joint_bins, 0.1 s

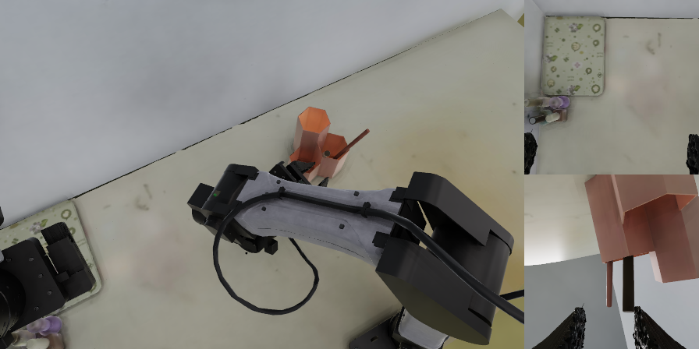R joints 35 105 69 -77 59 -48, 292 -204 126, 32 -83 -46, 95 23 23, 33. L joints -15 77 100 -84 -8 -14, 278 184 307, 49 2 -87, 1 -100 -1, 94. Camera 104 -2 700, 37 -19 -91, -46 -89 0

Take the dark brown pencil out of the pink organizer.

128 127 127 129 128 127 90 128 128 128 128 128 128 255
